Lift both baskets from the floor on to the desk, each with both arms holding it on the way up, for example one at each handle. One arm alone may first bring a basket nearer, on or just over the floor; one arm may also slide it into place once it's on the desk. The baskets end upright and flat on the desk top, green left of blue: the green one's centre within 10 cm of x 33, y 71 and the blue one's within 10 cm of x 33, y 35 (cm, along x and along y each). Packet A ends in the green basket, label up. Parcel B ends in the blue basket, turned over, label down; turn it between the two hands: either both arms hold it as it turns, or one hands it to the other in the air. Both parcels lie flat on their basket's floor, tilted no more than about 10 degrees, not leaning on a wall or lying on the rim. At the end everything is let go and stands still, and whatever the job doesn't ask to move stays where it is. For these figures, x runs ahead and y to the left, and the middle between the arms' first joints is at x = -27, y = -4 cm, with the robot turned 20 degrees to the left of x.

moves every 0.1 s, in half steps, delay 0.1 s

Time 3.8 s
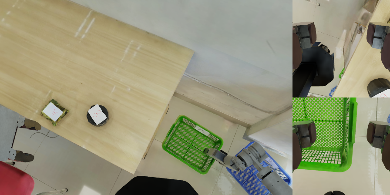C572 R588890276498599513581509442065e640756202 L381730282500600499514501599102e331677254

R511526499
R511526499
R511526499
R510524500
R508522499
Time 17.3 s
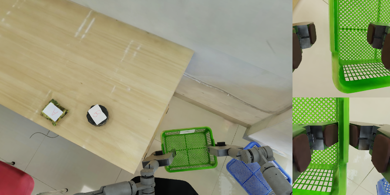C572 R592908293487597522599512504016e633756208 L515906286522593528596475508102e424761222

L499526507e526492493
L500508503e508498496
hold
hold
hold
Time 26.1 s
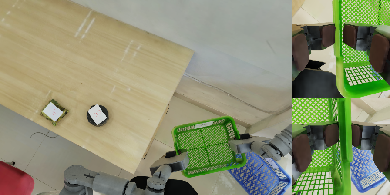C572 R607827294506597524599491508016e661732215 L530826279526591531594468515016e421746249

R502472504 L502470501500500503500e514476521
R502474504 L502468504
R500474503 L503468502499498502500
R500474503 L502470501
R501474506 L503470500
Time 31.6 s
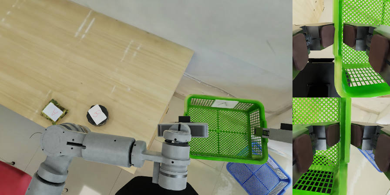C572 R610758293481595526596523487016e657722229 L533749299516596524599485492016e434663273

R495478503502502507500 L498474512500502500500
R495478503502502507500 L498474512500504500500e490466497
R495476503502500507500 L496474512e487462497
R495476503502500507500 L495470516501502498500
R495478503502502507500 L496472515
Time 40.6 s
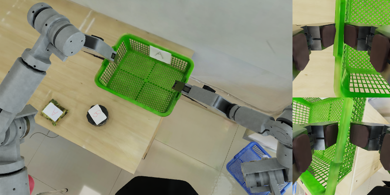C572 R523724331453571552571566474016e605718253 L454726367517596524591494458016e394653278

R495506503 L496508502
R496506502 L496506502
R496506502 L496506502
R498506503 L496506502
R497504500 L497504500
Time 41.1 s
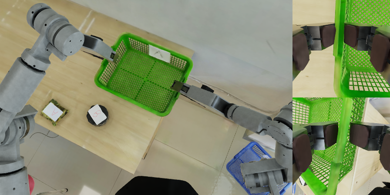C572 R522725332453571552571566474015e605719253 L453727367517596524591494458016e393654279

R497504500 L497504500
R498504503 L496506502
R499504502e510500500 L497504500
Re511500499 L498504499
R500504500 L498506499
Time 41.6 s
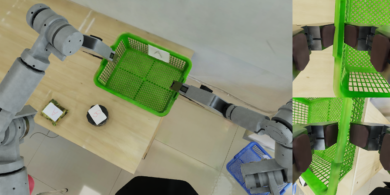C572 R521726332453571552571566474016e605719253 L453728368518595524590494458016e392654279

R500504500 L500506500
R500504500 L500506500
R502502501500500500529 L498504499
R502502501500500500529 L498504499
R500500500500500500536
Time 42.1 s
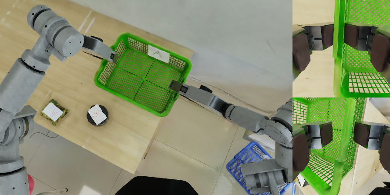C572 R521727332453571552571566474053e606720252 L453729368518595524590494457016e392655279

R501498498500500500526
R500498500500500500509
hold
hold
hold
R508490496502500501514
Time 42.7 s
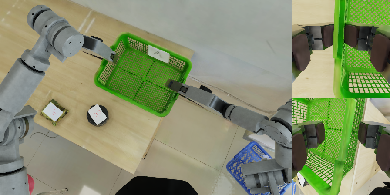C572 R521727332453571552571566474071e606720252 L453729368518595524590494457016e392655279

R512480494502498504514
R515478494503496505505
R515476494505498504500
R515476494503498502500
R515478494503496502500
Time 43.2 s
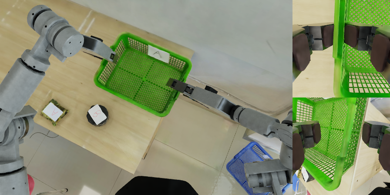C572 R524722330449568553569569477085e609720252 L453729368518595524590494457016e392655279

R515478494502498504515
R515478494502498504515
R515476494503498502505
R515476494505498504500
R515476494505496504500
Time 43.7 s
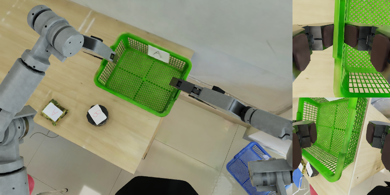C572 R528715328446565554567571481100e612719252 L453729368518595524590494457016e392655279

R515480494
R508488499
R502496501
hold
hold
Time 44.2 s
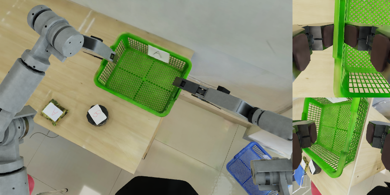C572 R529713327445564554567572483100e613719252 L453729368518595524590494457016e391655279

L485502516503498502500e497504500
L444500561512494504500e488512503
L386498611521492506500e471526505
L325498644527488511500e461536505
L275502648528484517500e453542504
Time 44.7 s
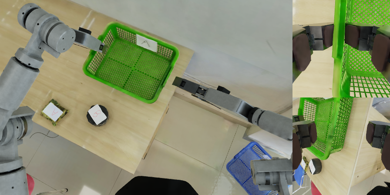C572 R529713327445564554567572483100e613719252 L424728393508591541593508464016e386661279

L240506631525484523500e450544501
L231508601522484527500e450544499
L246510566515486530500e454540497
L295512537510490526500e465532495
L375508516505494517500e474524497
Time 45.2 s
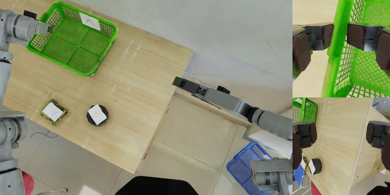C572 R529713327445564554567572483100e613719252 L362730414482582554591535479016e377669280

L453506504e493508499
L492500501
hold
hold
hold
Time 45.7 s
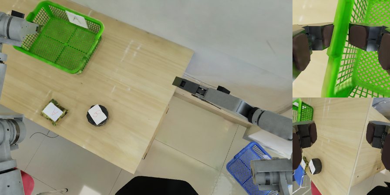C572 R529713327445564554567572483100e613719252 L359730414480581555591536479016e375670279

L501498498500500500540
L501496498501500498540
L500496500501500498540
L498496499500500500540
L498496499500500500528
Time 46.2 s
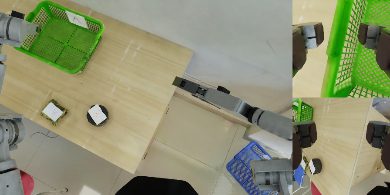C572 R529713327445564554567572483100e613719252 L359730414481582555591536479092e374671279

L500498500500500500510
hold
hold
hold
hold
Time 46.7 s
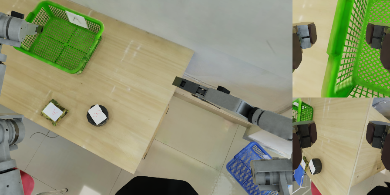C572 R530713327445564554567572483100e613719252 L359730414481582554591536479102e374671279

hold
hold
hold
hold
hold
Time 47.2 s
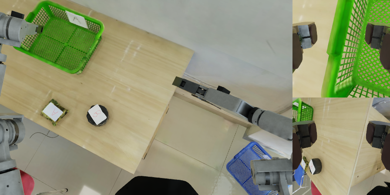C572 R530713327445564554567572483100e613719252 L359730414481582554591536479102e374671279

hold
hold
hold
hold
hold
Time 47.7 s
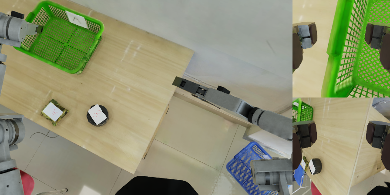C572 R530713327445564554567572483100e613719252 L359730414481582554591536479102e374670279

hold
hold
L501462483e487484494
L497380439e458448479
L491322401e439422464
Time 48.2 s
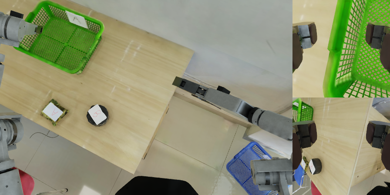C572 R530713327445564554567572483100e613719252 L359715405480582553591536478101e370666277

L484350414e449434467
L490430461e478470483
L498484493
hold
hold
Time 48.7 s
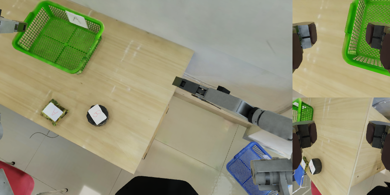C572 R530713327445564554567572483100e613719252 L358700397481582555591536478101e364658273

hold
hold
hold
hold
hold
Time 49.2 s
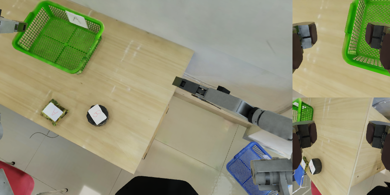C572 R530713327445564554567572483100e613719252 L358700397481582555591536479101e364658273

hold
hold
hold
hold
hold
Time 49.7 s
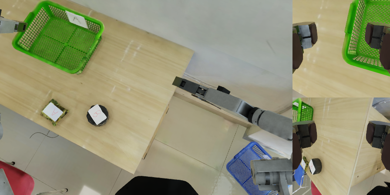C572 R530713327445564554567572483100e613719252 L358700397481582555591536479102e364658273

hold
hold
hold
hold
hold
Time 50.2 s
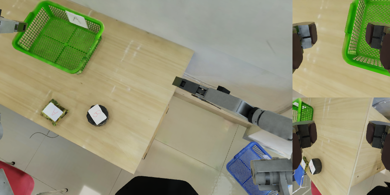C572 R530713327445564554567572483100e613719252 L358700397481582555591536479101e364658273

hold
hold
hold
hold
hold
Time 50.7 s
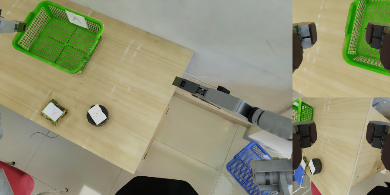C572 R530713327445564554567572483100e613719252 L358700397481582555591536479101e364658273

hold
hold
hold
L501504493497502500500e500500500
L503516477492510501500e494500498
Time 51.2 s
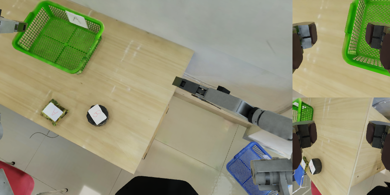C572 R530713327445564554567572483100e613719252 L357700396481582554591536478102e363658273

L508530455483522502500e484502495
L513538436479532501500e477502490
L519540421476540501500e470506489
L522538411476548499500e467506487
L526534406477552497500e466508485
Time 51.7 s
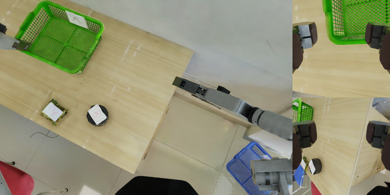C572 R530713327445564554567572483100e613719252 L363712375498592538574527438102e358659270

L526526406480552497500e467508484
L525518410485550496500e468508485
L520512424489542494500e473508486
L515506443491532495500e482504491
L509502466494520498500e491500495
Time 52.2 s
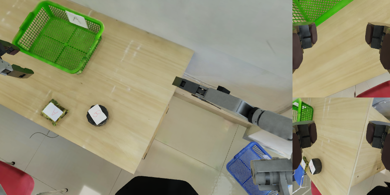C572 R530713327445564554567572483100e613719252 L369716355513596524545516412101e352660267

L504500488498508499500e494502498
hold
hold
hold
hold
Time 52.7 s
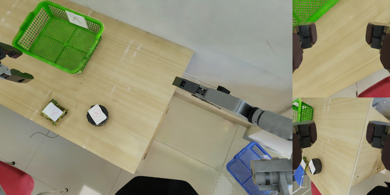C572 R530713327445564554567572483100e613719252 L369716354514596524543516411101e351660267

hold
hold
hold
hold
L504502495500504500500e498502499
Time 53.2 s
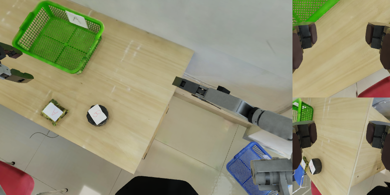C572 R530713327445564554567572483100e613719252 L369716354514596524543516411101e351660267

L512508482499514502500e497504500
L523516465495530503500e502504501
L535522449491544505500e508502506
L540522437489554504500e508504506
L542524428490560503500e506508505
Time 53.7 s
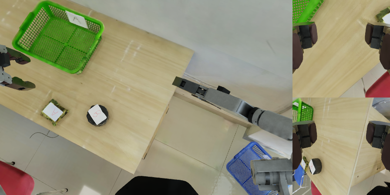C572 R530713327445564554567572483100e613719252 L377720342518598511506510401102e351661268

L541522423489562501500e505510507
L538520420490566500500e508508506
L531516425490562497500e506508505
L525514430490556497500e508506506
L519510441491548498500e506506505
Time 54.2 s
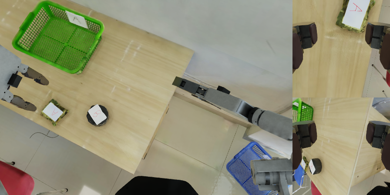C572 R530713327445564554567572483100e613719252 L385724322520597491451502413101e353663269

L512506453494538498500e503506502
L506504474497522498500e500506500
L502502491498508499500e500504500
hold
hold
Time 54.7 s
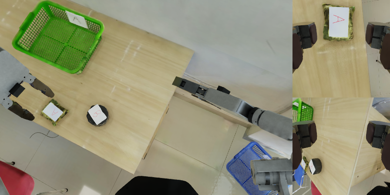C572 R530713327445564554567572483100e613719252 L386725317519597486439500421100e354664270

hold
hold
hold
hold
hold
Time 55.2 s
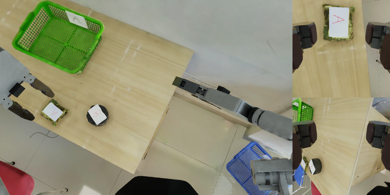C572 R530713327445564554567572483100e613719252 L386725317519597486439500421102e354664270

hold
hold
L504510498
L510522497
L511528496
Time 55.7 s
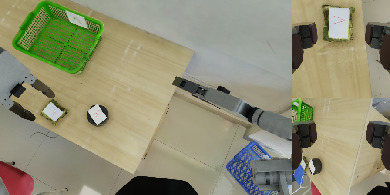C572 R530713327445564554567572483100e613719252 L387727316519597485439500421102e353666270

L508528496
L508528496
L508526496
L508524496
L508522496
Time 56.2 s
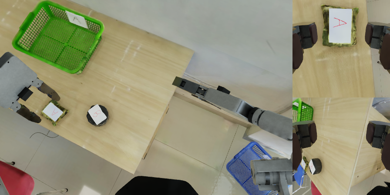C572 R530713327445564554567572483100e613719252 L390734315519597485439500421102e351671269

L504514498
L503512500
L504514498
L504516498
L502516497
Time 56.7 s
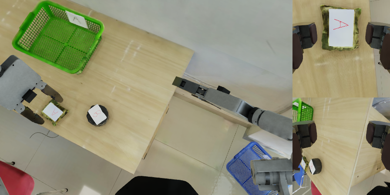C572 R530713327445564554567572483100e613719252 L391738315519597485439500421100e349673269

L502514497
L502512497
L504510498
L503510500
L501508498
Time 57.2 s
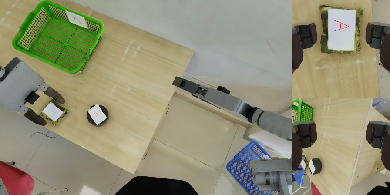C572 R530713327445564554567572483100e613719252 L392741315519597485439500421101e348676268

L501508498
L501508498
L501506498
L502504501
L502506501
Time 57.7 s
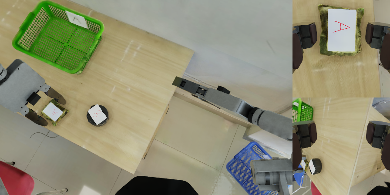C572 R530713327445564554567572483100e613719252 L392742314519597485439500421102e348677268

L501506498
L501504498
L501504498
L501506498
L500506500
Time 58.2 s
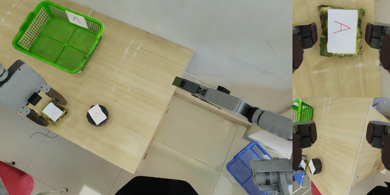C572 R530713327445564554567572483100e613719252 L392744314519597485439500421102e348678268

L500504500
L501504498
hold
L500504500500498500485
L500504500500498500485
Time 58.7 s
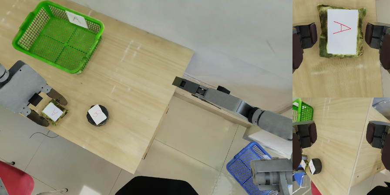C572 R530713327445564554567572483100e613719252 L393745314519597486439500421087e347678267

L500502500500500500482
L500500500500500500480
hold
L500500500500500500512
hold
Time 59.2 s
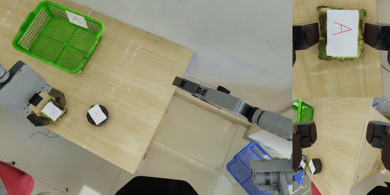C572 R530713327445564554567572483100e613719252 L393745314519597486439500421066e347678267

L500500500500500500507
L500500500500500500505
hold
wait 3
L500500500500500500483
L500500500500500500483
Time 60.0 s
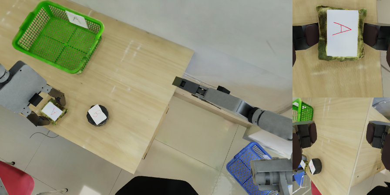C572 R530713327445564554567572483100e613719252 L393745314519597486439500421062e347678267

L500500500500500500489
L500500500500500500491
L500500500500500500491
L500500500500500500491
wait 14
L499480504500492500490e503488502
L499426517502476501490e515454507
L501368524502462501490e528416510
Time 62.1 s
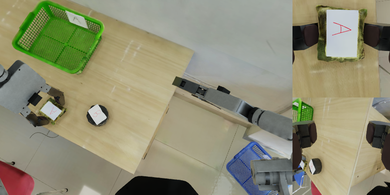C572 R530713327445564554567572483101e613719252 L392735316520597488450500414061e349671267

L504338518502454501490e536396506
L504346508501458498490e532400498
L504394501502474497490e521432493
L503456500501490498490e508472496
L500492500
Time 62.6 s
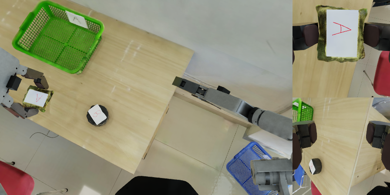C572 R530713327445564554567572483101e613719252 L393709317524597495473501404061e354656268

hold
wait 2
L502500504500496500490e502500501
L506502512500490500490e503500502
L509504525500480503490e508498503
L511506537500470503490e511498506
